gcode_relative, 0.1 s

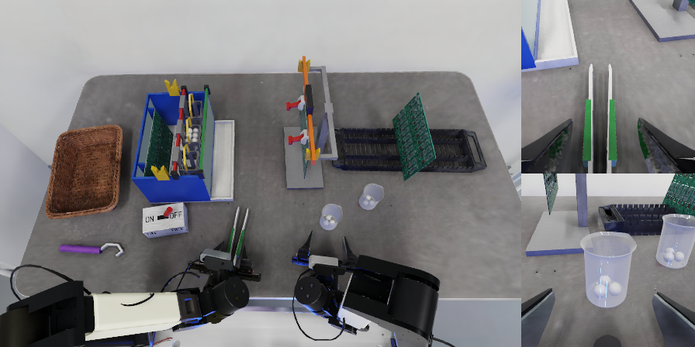R 253 -141 49, 97 -14 -19, -14 -99 0, 78. L 212 99 66, 86 -14 -50, -16 -99 2, 51. Camera -7 5 870, 47 4 -88, 4 -100 -2

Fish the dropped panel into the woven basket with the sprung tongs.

T2 G91 G1 X0.0 Y0.0 Z0.0 A0.0 B0.0 C0.0 S51.8
